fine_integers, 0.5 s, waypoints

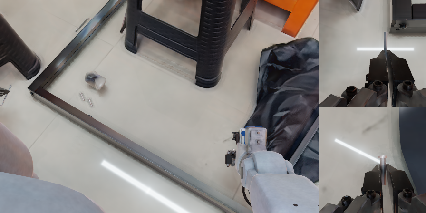R 452 -301 45, 35 25 -90, 58 -81 0, 8. L 177 349 101, 52 6 -85, 11 -99 0, 3. Camera 83 -309 951, 35 27 -89, 61 -79 0
45226,-30150,4492,-27991,-8997,-6380,766,17653,34869,10058,-29865,-1600,-8512,278

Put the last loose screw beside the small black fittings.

44633,-30297,7085,-27896,-9033,-6513,0,17657,34868,10060,-29865,-1602,-8512,0
